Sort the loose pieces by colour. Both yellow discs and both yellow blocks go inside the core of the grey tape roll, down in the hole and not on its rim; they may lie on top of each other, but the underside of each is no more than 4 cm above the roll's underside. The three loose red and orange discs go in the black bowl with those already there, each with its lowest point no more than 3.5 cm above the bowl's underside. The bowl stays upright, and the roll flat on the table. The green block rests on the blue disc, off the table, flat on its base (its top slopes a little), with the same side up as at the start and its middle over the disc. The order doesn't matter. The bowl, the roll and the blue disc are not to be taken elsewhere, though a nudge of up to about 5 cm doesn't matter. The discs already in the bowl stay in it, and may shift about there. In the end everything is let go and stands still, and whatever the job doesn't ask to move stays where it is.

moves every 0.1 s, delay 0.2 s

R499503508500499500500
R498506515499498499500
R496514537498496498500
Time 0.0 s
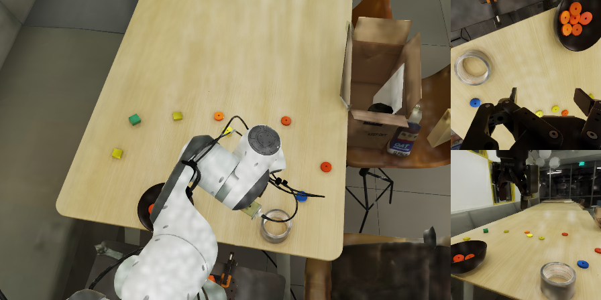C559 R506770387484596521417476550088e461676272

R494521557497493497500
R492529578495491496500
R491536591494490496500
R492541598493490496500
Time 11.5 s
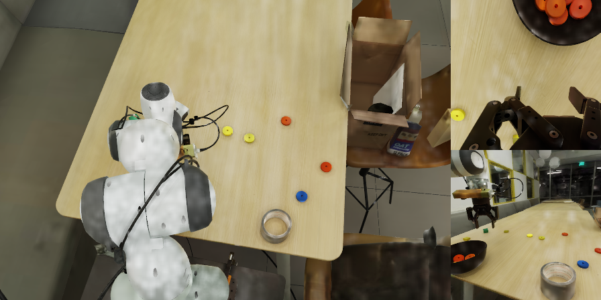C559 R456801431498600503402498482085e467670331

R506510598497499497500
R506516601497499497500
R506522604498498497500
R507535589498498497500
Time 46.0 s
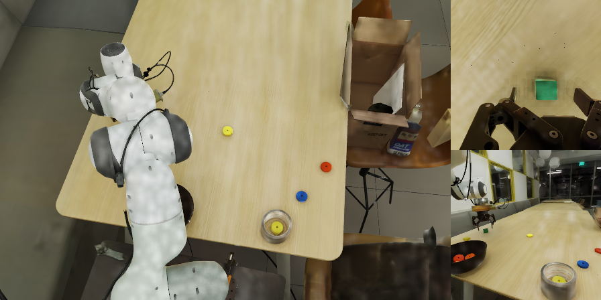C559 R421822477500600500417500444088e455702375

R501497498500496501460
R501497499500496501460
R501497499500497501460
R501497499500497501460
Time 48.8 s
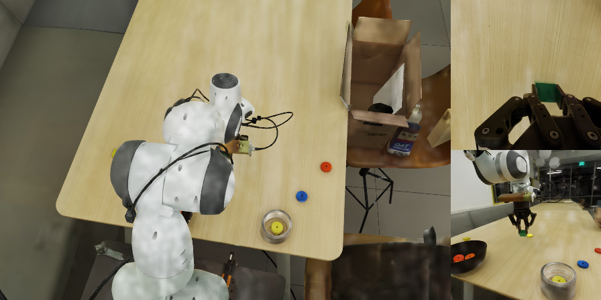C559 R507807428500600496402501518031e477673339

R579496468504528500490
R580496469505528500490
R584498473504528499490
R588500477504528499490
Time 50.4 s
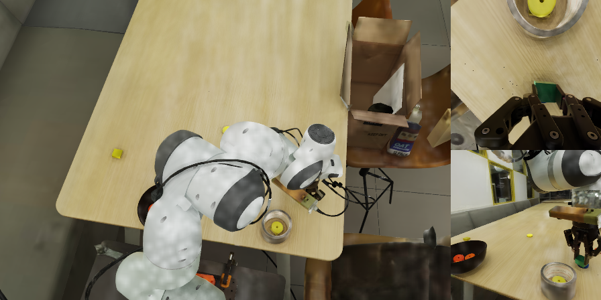C559 R559818398498600497428501569031e492676342

R510500511
R508501509
R506502506
R503502503
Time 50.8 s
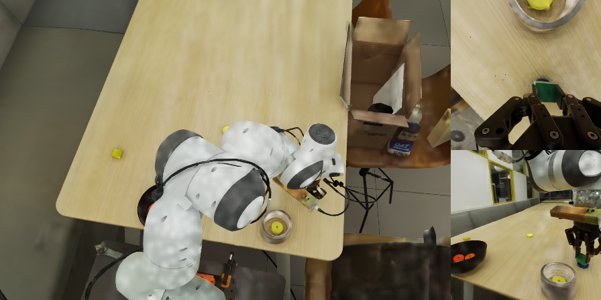C559 R561817401500600500429500570031e492677342

R501501501
hold
hold
R499499500
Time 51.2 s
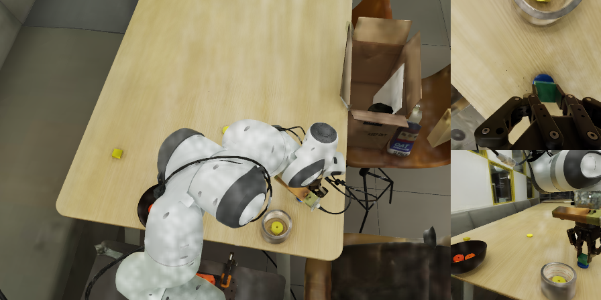C559 R562818402500600500429500570031e493678343

R499499499
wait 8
R498499499
R498499500
R498500499500500500522
R499501499500500500522
R499494499500500500522
R499486499500500500514
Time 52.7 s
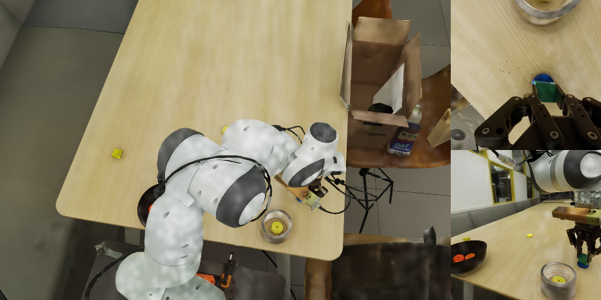C559 R562818402500600500429500570039e492678343

R503473504500500500505
R506462508
R521463524
R536468540
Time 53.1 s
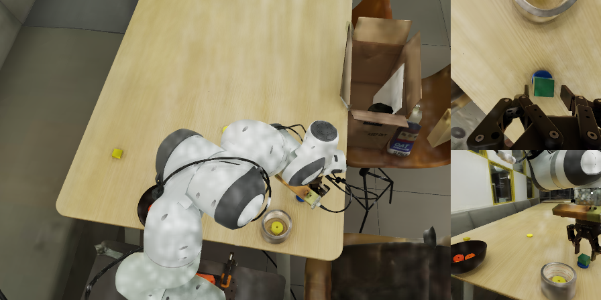C559 R563814403501600502429499570053e492677342

R553485557497500501535
R565502569496500501535
R561529563496500501531
R553551554495499501522
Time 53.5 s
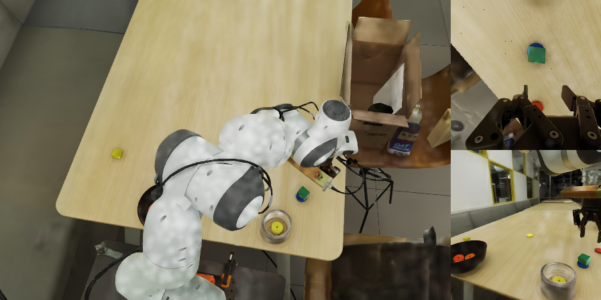C559 R573802416501600504428498570066e494680346

R536562535496499502513
R523563522496500502500
R511549509498500502500
R504534502
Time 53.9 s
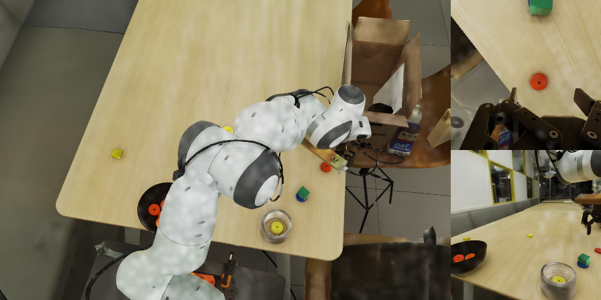C559 R584815428501600501428500569088e501691358

R502519501
R502510501
R502506501
R501506501
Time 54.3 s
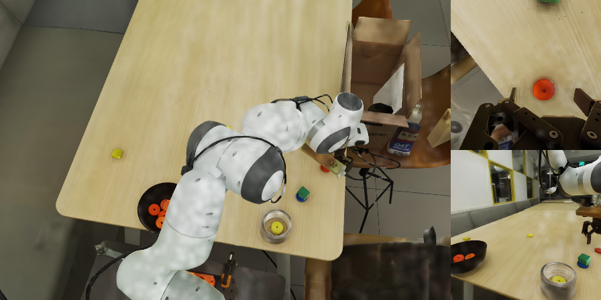C559 R584822428501600499428501569088e504697362

R501505501
R501505501
R501504501
R501503501
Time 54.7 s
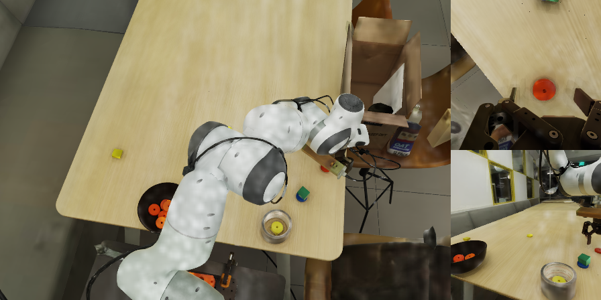C559 R584822428500600500428500569088e505697362

R501502501
hold
hold
hold
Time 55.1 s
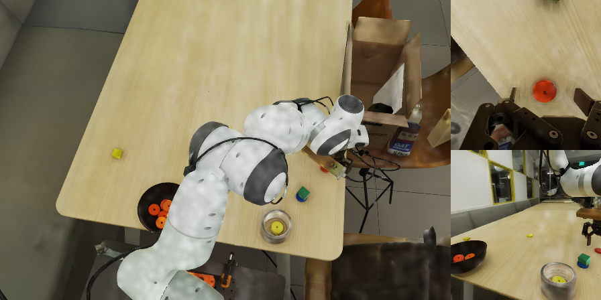C559 R584823428500600500428500569088e505697362

hold
hold
hold
hold
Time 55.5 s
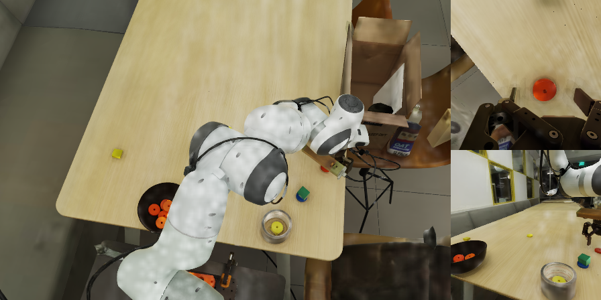C559 R585823429500600501428500569088e505698362

R500500499499500500460
R500500499499500500460
R500500499499500500460
R500500499499500500460
R500500499499500500460
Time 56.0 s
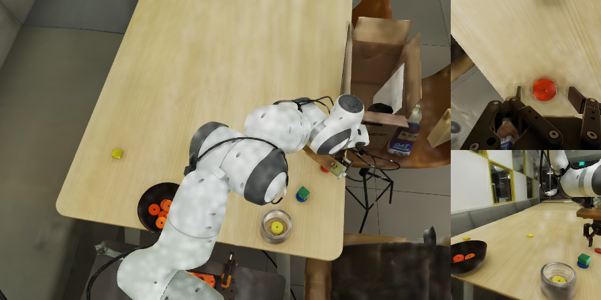C559 R585823429500600501428500569060e505698362

R500499499499500501460
R499499498499500501460
R499500498499500501464
R499493498499500500464
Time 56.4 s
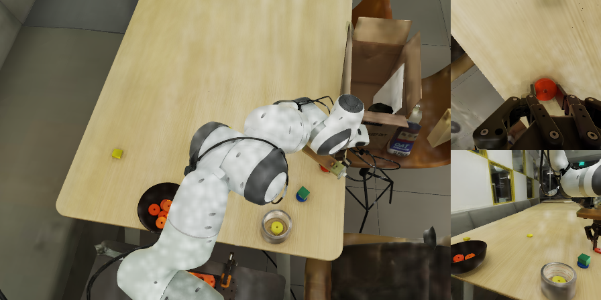C559 R585823429500600500428500569036e506698362

R499485499499500500464
R494465497500498500490
R486447495
R464437488500493500490
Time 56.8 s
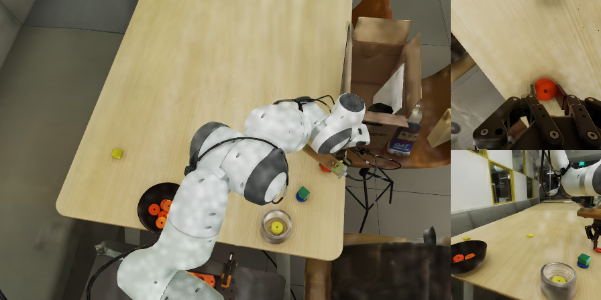C559 R585822429500600500428500569036e505696361

R444433481500490500490
R421448471500487501490
R405464463500485501490
R397481458500483501490
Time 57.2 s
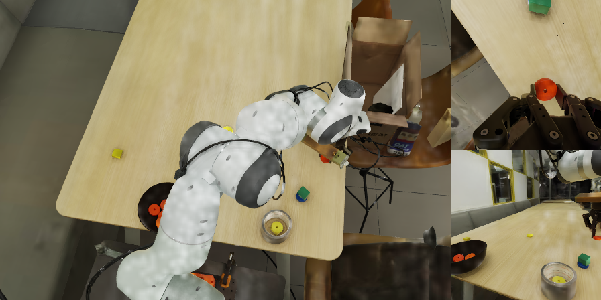C559 R577805428501600500422501563036e498687354

R396491456501482501490
R397495458503481500490
R399496459504481499490
R400495460504481499490
